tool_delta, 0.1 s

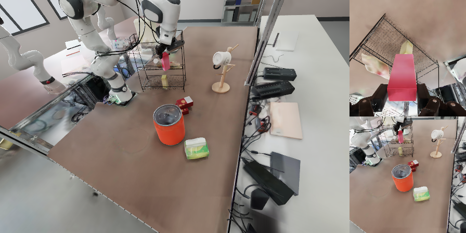R -113 386 896, -27 85 45, -81 6 -58, 46. Camera 748, -8 76 65, 99 11 0

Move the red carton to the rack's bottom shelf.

R528500519509497519460
